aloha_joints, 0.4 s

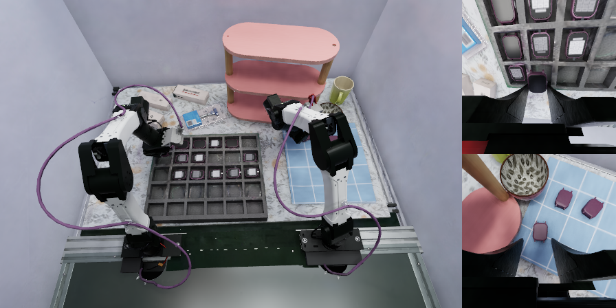R joints 21 121 86 -49 53 84, 425 -266 59, 35 -73 -59, -91 -41 -3, 63. L joints 3 102 77 -62 20 96, 340 297 82, 6 -35 -94, -100 5 -9, 40. Camera -197 9 938, 51 1 -86, -2 -100 -3
[0.052, 1.786, 1.339, -1.075, 0.351, 1.680, 0.44, 0.364, 2.114, 1.504, -0.848, 0.919, 1.463, 0.70]

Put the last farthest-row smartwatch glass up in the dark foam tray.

[0.059, 1.849, 1.370, -1.129, 0.336, 1.646, 0.31, 0.378, 2.174, 1.540, -0.919, 1.032, 1.536, 0.70]
